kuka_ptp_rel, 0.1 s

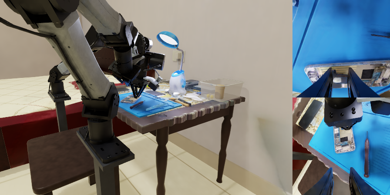R joints 38 54 32 -25 -14 18, 190 -110 108, 36 59 -72, 51 -77 -37, 26. L joints -49 145 130 -85 -1 6, 297 -24 19, -10 13 -99, -82 -57 1, 24. Camera -151 -736 241, 55 79 -27, 82 -58 0

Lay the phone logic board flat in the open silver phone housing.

R: GRIP(25.9)
L: PTP_REL {A1 -0.03, A2 0.28, A3 0.27, A4 -0.08, A5 -0.04, A6 0.09}
L: GRIP(16.6)
